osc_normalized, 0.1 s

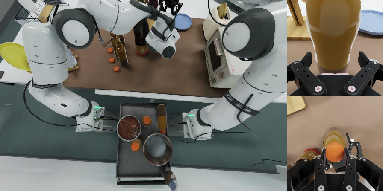R 594 -115 220, -1 -1 -100, -35 -94 1, 42. L 594 -116 89, 89 0 -45, 0 -100 0, 87. Camera -119 -9 702, 32 2 -95, 7 -100 0

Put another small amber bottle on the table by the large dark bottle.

[-0.002, -0.001, -0.014, -0.009, -0.005, 0.001, 0.96, 0.000, 0.000, 0.000, 0.000, 0.000, 0.000, -0.99]
